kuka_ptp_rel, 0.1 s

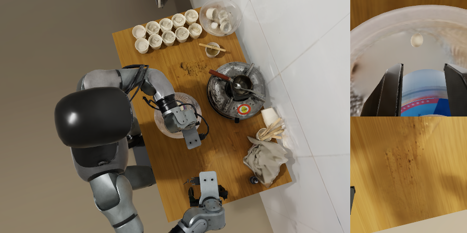R joints -35 -80 24 -14 19 32 71, 240 -217 157, 6 33 -94, 98 -22 -2, 80. L joints -75 14 -74 7 -13 87 -48, 235 10 53, -3 1 -100, -99 -10 3, 28. Camera 176 -114 1044, 4 17 -99, 96 -27 -1

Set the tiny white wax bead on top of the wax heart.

R: GRIP(81.4)
L: PTP_REL {A1 0.57, A2 -0.59, A3 0.37, A4 0.80, A5 0.28, A6 0.26, A7 0.62}
L: GRIP(27.0)
